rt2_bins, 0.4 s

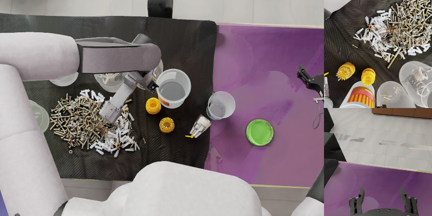R 474 -316 217, 80 23 -56, 27 -96 0, 70. L 349 151 168, -1 0 -100, 43 90 0, 4. Camera 108 55 1270, 17 3 -99, 18 -98 0

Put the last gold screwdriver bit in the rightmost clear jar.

0 128 128 128 128 128 128 0 169 135 159 128 128 103 253
